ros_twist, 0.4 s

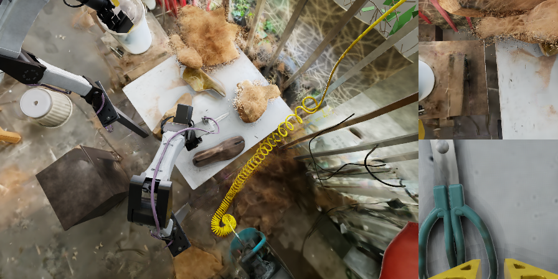R 282 -56 36, 29 -6 -96, -4 -100 5, 14. L 277 362 320, 49 2 -87, 3 -100 -1, 94. Camera 236 -235 912, 10 16 -98, 85 -53 0

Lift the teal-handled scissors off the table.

right_twist: {linear: {x: -0.001, y: 0.001, z: -0.023}, angular: {x: 0.00, y: 0.00, z: 0.00}}
right_gripper: {position: 0.014}
left_twist: {linear: {x: 0.000, y: 0.000, z: 0.000}, angular: {x: 0.00, y: 0.00, z: 0.00}}
left_gripper: {position: 0.094}
